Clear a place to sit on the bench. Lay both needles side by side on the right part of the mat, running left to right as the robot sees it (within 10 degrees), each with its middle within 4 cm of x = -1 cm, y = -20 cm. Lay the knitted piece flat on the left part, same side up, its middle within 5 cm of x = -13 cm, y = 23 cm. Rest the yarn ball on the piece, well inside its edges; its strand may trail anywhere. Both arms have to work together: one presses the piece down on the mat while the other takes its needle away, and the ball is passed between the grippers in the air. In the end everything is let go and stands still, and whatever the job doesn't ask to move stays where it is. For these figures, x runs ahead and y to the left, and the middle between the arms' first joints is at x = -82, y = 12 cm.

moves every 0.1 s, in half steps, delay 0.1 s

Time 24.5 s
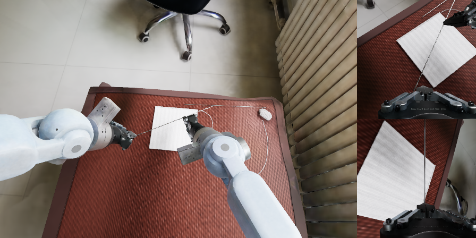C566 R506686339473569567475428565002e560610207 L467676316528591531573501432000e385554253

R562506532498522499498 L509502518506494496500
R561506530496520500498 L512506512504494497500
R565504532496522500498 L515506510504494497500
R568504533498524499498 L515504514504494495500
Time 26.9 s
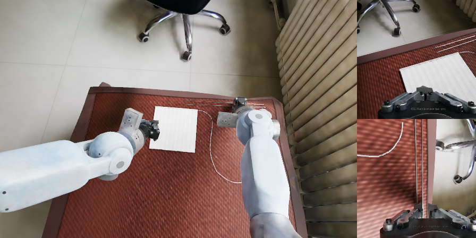C566 R554700360506574567505433574010e540606227 L483687334527575560591500458000e395582251

R500486491 L512532508e515546487
R497478492 L503526508e506542487
R490476493 L499522502
R491476496 L503514499
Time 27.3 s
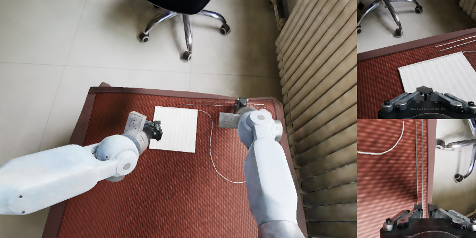C566 R555697358506575566505433574010e544607223 L484692336527574561591500460000e397589250

R493482496 L502510501
R493484496 L502510501
R495484496 L502510501e502522492
R498484495 L503510499e500524491
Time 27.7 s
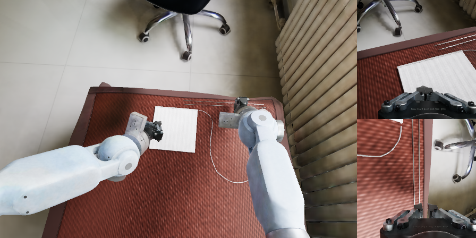C566 R554694357506574567505433574010e548607220 L485694336527574561591500459000e398591249

R497484496 L499512497
R496490498 L496508500
R496496500 L497504501
hold
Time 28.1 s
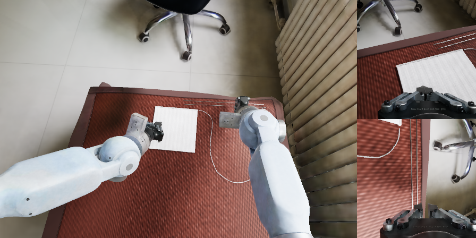C566 R553692356506574567504433574010e551607219 L485695336527574561591500460000e398593248

hold
hold
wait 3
R502492496501508507540 L489514495
R503486490502514514540 L477528489502498501500
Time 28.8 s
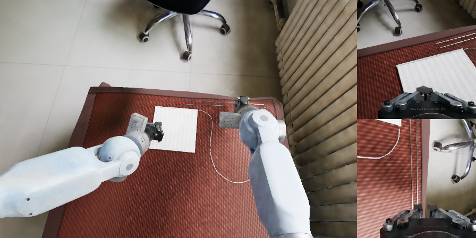C566 R554691356506574567507433574016e551608218 L485695336527574561591500460000e398594248

R507480486504520520540 L478530491
R510478480505526522530 L493522492
R511478478504528524518 L477508502e478514491
R511480478505526527508 L453506501e456512490
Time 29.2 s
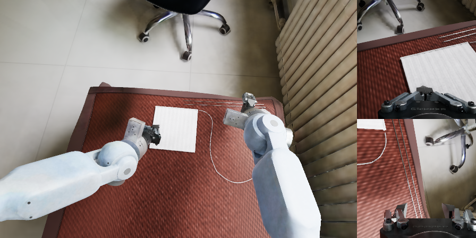C566 R556688352507574567529434569065e555610213 L482699335527574562592501460000e396596247

R514484480506524523500 L429508503
R519490480504522520500 L426508502
R509492486503516517500 L437506501
R514490489504516515500 L432506502
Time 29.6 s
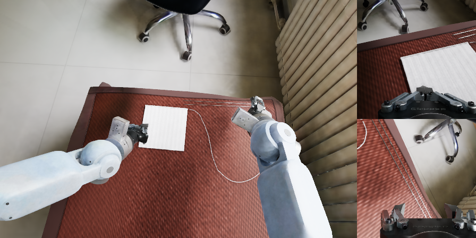C566 R559685348506573568551439561069e558613207 L471699336527573562592500460000e386596246

R519492485505520518500 L428506501e445504484
R516496486504518515500 L432506502e450506484
R516496486504518515500 L437508501
R517494484504520520500 L436508498
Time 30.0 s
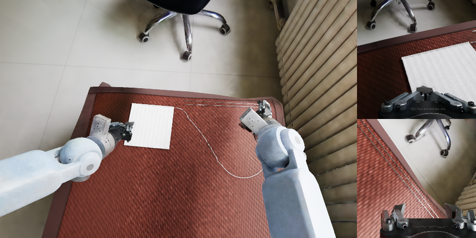C566 R563684345507572569566445551069e559616202 L458699338527573562592500460000e377595243

R518496486501516516500 L432508502
R520498487502518514500 L430508502
R520496487505522518500 L428506501
R513502486503518517500 L430506502
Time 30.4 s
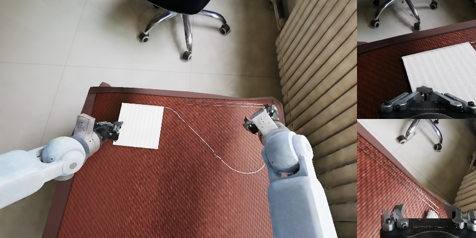C566 R567683342508572569579453540069e559619199 L447699338528573562592500460000e369594241

R512500488503516517500 L430508502e461502479
R517500488504520520500 L428508501e459504475
R515502487504518515500 L435508502
R515504487503520517500 L442508501
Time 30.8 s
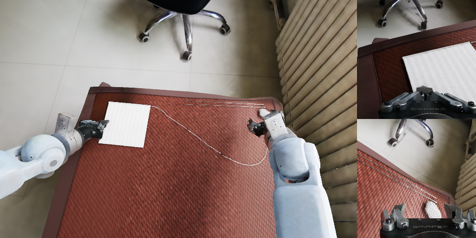C566 R571683339508571570589463527069e557622195 L433699340527573562592500460000e362593238

R520504485504524524500 L445508500
R528508485506528525500 L445508500
R529514485504530524500 L455508500
R522520491505528527500 L477496498
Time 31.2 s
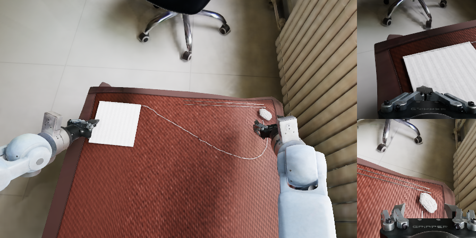C566 R577684336509570570597478509069e554626193 L425699340527573562592500460000e357592236

R528522493505528527500 L484482497
R517520493502516514500 L494484499
R505516498500508509500 L503480499
R503514504501508507500 L504478495
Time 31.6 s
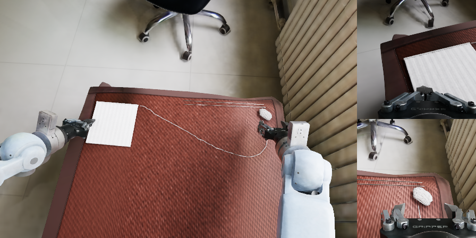C566 R581687335510570571599492494069e550629193 L422697340526574562592501460000e355590235

R504514506501508507500 L504474497
R501510507501506507500 L503476499e488498492
R504508506502506505500 L501480498e488500492
R502508505500506504500 L502484496
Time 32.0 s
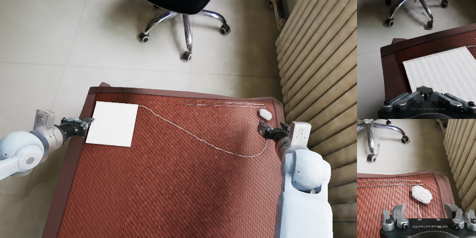C566 R582689335510570571599497489069e548629195 L423693339526574562592501460000e353589234

R500512504500506504500 L503486495
R502508505502506505500 L504482497
R499506502e506496501 L502486501
Re509496500 L499492502
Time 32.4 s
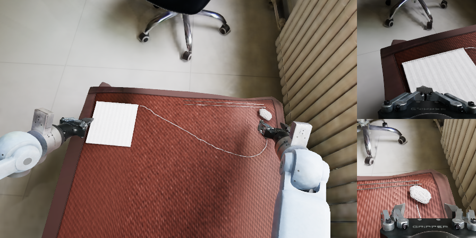C566 R582691336510570571599501485069e547629196 L424691338526574562592501460000e352588234

L497496501
hold
hold
hold
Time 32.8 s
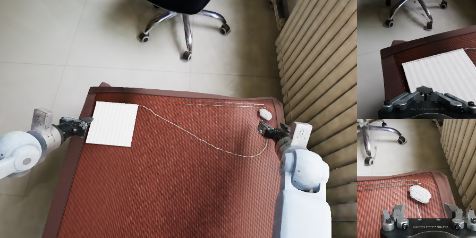C566 R582691336511570571599501485069e548629195 L423690338526574562592501460000e352588234

hold
hold
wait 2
R498512517
R496524531
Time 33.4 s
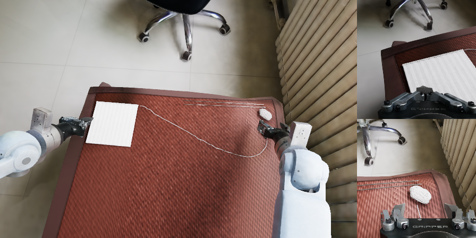C566 R582691337511570571599500485069e547628197 L423690338526574562592500460000e352588234

R494534535
R499538533
R503532526
R503528517
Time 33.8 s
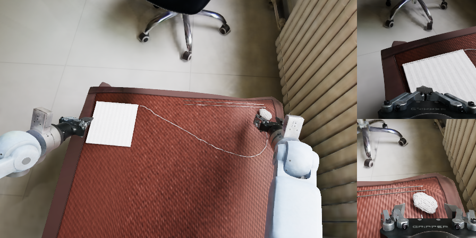C566 R581696344511569571599501485069e545624205 L423690338526574562592500460000e352588234

R504522511
R501518507
R502510501498500499460
R501506498498500499460
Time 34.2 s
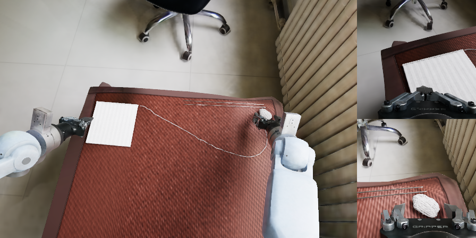C566 R582699347511570571599501485064e544621211 L423690338526574562592500460000e352588234

R501504498498500499460
R501502498498500499460
R499502497498500499466
R499502497500500500466
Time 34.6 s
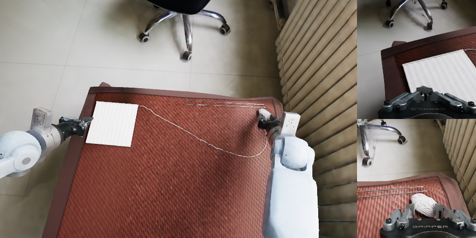C566 R582699347511570571599500484034e543621211 L423690338526574562592500460000e352588234

R499502497500500500466
R501490494
R500476491
R499458484
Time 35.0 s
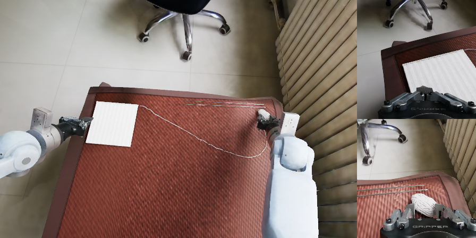C566 R581699346511571570599500485034e544622210 L423690338526574562592500460000e352588234

R495444478
R497458488
R502478501
R502494501
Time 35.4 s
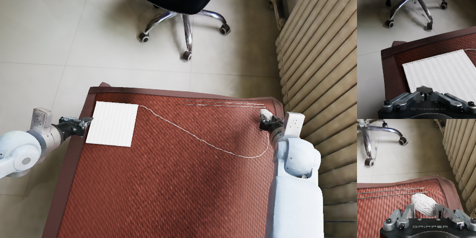C566 R580692343511570570599500485034e545626203 L423690338526574562592500460000e352588234

R503498499
R503498499
R503498499
R503498499
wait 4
R480492486504492497490 L504492497495504496540
R459484471506482496490 L508484493491508491540
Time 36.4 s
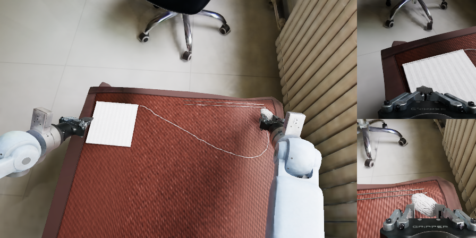C566 R580691343511570571599500485034e546626202 L424690338527574561591499460004e351587233

R438484468508478497490 L507478495490508488539
R430482475511476496490 L510478494491506487520
R421484479511474496490 L510480494491506487508
R453492486506484496490 L505488498495504493500
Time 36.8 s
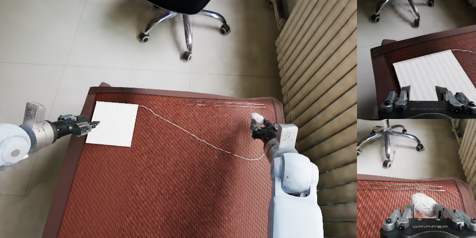C566 R568688337501565576600498500034e548631191 L427687335537576553588488455045e349585233

R452492488506486496490 L505486498495504493500
R438490485509480495490e519500469 L514486489492508489500
R425494481509476495490e523498467 L512482493490508488500
R452498488504484497490 L505488498495504493500
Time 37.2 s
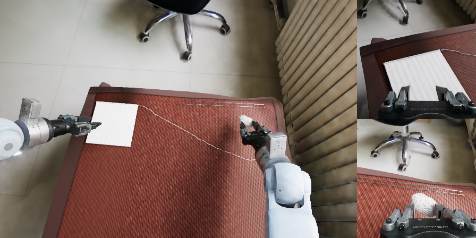C566 R557686334493561579599495513034e551632184 L429684333545576546585479451046e349583233

R448496488504484497490 L507486499495504493500
R437492487509480495490 L514488489492508489500
R424496483509476495490 L512484493493508488500
R451502487504484497490 L506492496495504493500
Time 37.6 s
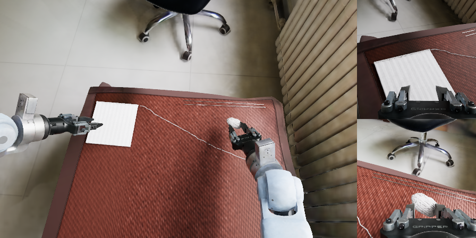C566 R545685331484557580596492525034e553632180 L432682331553575540580471448046e349582233

R453496491505484498490 L507492495495504493500
R436494489509480495490 L519488489490508488500
R424498483509476495490 L516486490490508488500e513484515
R448500488505484498490 L507490499495504493500e509482513
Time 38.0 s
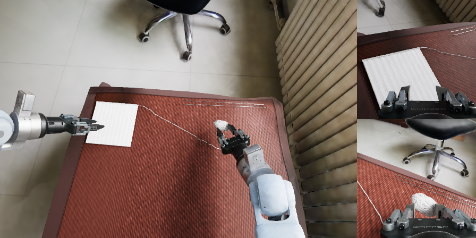C566 R534683329475554581592488537034e554632178 L435680328560573532575461447046e349582234

R455500492504486497490 L506494496494504495500
R436496489507480495490 L515492487491506491500
R423496485509476495490 L517488488490508488500
R450498489505484498490 L509494495495506493500
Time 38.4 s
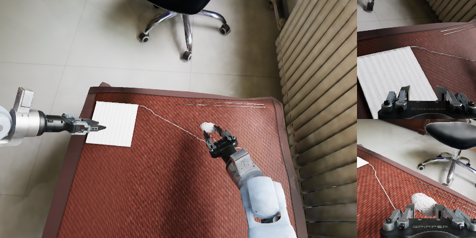C566 R522683327466550579587484548034e554632177 L438677325566571525570453446046e351580236

R453502491505484498490 L508496497496504494500
R436498489509480495490 L517492488492508489500e519490516
R425500486509476495490 L519492485488508488500e526488519
R447498490505484498490 L505498498495504496500
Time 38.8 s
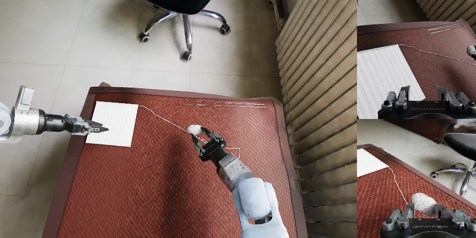C566 R511682324456547577579480558034e554632177 L441675323573566518563445446046e354580238

R452498494505486498490 L504498497495504496500
R436498491506480496490 L517492488492508489500
R419498487509476495490 L520494487490510488500
R451498492506484496490 L508502493494504495500
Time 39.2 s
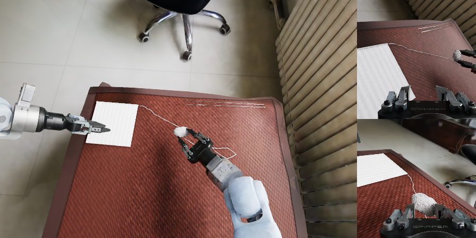C566 R499681322448545573571475566034e553632179 L444673321578562510557438446046e358579240

R451502492504484497490 L507504495494504495500e524498514
R437500492508480497490 L515498487490508488500e535500519
R423498489508478497490 L517498488489508490500
R452504490504486497490 L505500498494504495500
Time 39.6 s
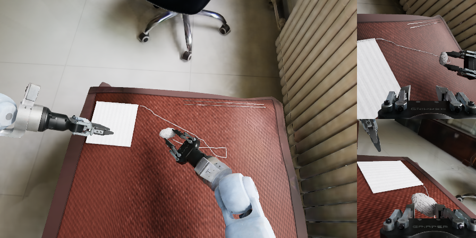C566 R488681320439542567561470573034e552632182 L447672318582557502549431447046e363580243

R452498494506484496490 L517506493
R436500489509478495490 L532508484498502499500
R421498488508476497490 L547502476495504496500
R453502492504486497490 L531502486
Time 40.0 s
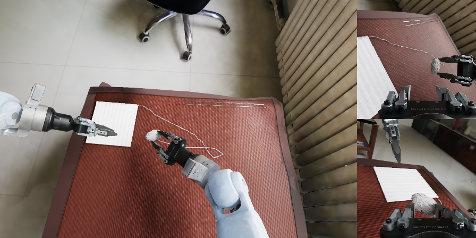C566 R476680318432540561550465579034e550632186 L452673317583555500547429448046e366581244

R458502495505488498490 L525510494
R451502492506484496490 L522514500e522498511
R453502492504486497490 L521514497e522496511
R468500498503490499490 L517518497
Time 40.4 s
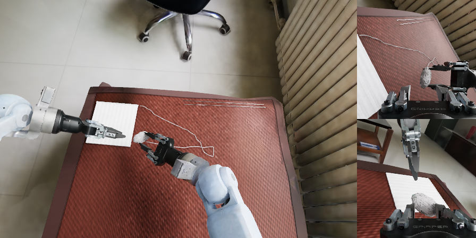C566 R467680317427539556542461582034e547632189 L457674315584554499546427449046e369582245

R473502496503492499490 L521516502
R479504497503494499490 L521514499
R488502497 L516512499
R495504497 L514510503
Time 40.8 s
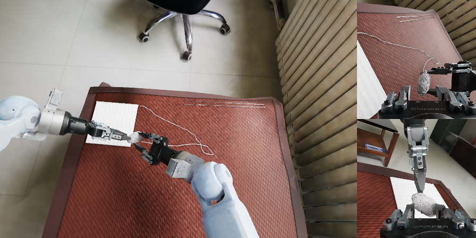C566 R463680317424538553538460583034e545632192 L461677315584555498546428449046e373583246

R496502498 L516510499
R496502498 L514510498e517498506
R495502497 L511508501e517496506
R495502497 L510510498502502501460
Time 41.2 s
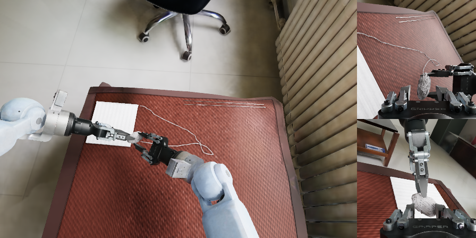C566 R463680317424538553538459583034e545632192 L463678315584554499546427449046e375584247

R496502498 L510506503503500499460
L509506500500500500465
L505504498498500499484
L504502497498500499489
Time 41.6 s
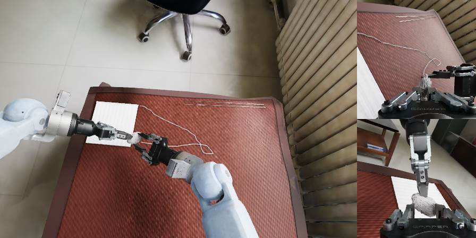C566 R462680316424539553537459583033e545632192 L464679316584554499546428448011e377584247

L504502497500500500489
L504500497500500500489
L504500497
L504500497
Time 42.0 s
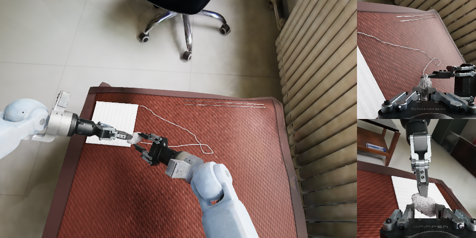C566 R462681316424539553537459583033e545632192 L464680315584555499546428448011e377585247

L504500497
L504500497
hold
R497498501500500500533
R497498501500500500533
R500498500500500500528
R506504501498500499510
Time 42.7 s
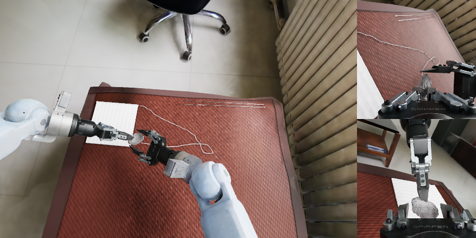C566 R461680316424538552537459583060e545632192 L465680315584554499546428448011e377585247

R506504501 L496500503
R506504501 L496500503
R505504498 L496500503
R503504499
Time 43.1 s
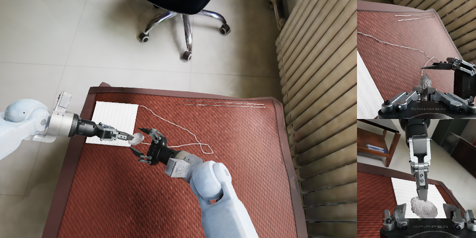C566 R462680317424539552537459584065e545632192 L465680315584554499546428448011e377585247

R513496486 L485498508498494499490
R526488475 L472496515496488500490
R541478462 L468500520493478501490
R544470455 L474500521491472500490
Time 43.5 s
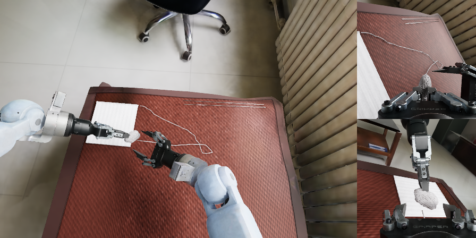C566 R466679313424539552537460584065e549631189 L461680318584555504550427453011e374584247

R530478470 L488498507494484499490
R528478469 L489500508494484499490
R535472459 L483504521491474500490
R533482469 L483504512494482499490e482490496
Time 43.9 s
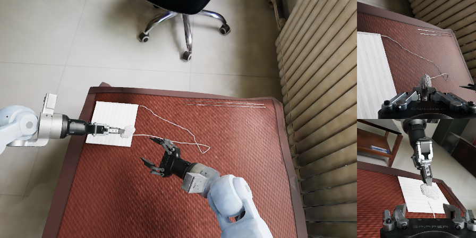C566 R473675305424539552537460584065e556629181 L456680322582556515557425467010e367583244

R520482477 L488504510492480498490e487490496
R522480473 L481510520490472502490
R527486477 L476510522488470501490
R515488483 L479510521489470499490
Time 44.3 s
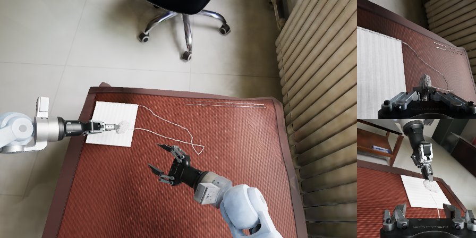C566 R479672300424539552537460584065e561627175 L451682327577557527562424483010e363582242

R504492491 L480514519489468499490
R501494498 L480516519489468499490
R499494502 L482518518489470499490
R499494502 L481520520488470501490
